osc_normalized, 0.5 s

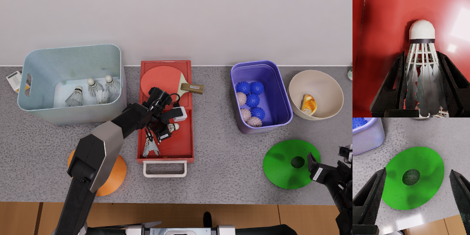R 248 -403 209, 71 -20 -67, -27 -96 0, 74. L 402 43 26, 12 -33 -94, -95 -32 0, 40. Camera 121 6 873, 36 0 -93, 0 -100 0

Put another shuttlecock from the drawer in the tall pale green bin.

[0.000, 0.000, 0.000, 0.000, 0.000, 0.000, -0.56, -0.002, 0.037, 0.175, 0.001, -0.008, 0.014, 0.78]
